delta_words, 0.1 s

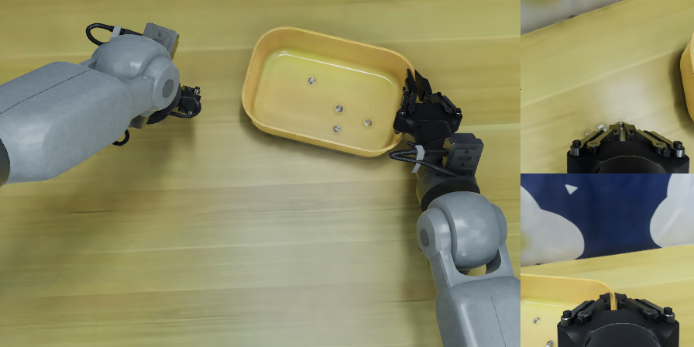R 220 1163 456, -9 50 86, 99 12 3, 9. L -119 1206 435, 10 95 29, 95 0 -31, 7. Camera 1226, 0 97 25, 100 0 0

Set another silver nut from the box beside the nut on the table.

R right 0 tipaway 0 close 2 L down 6 tipaway 0 close 7
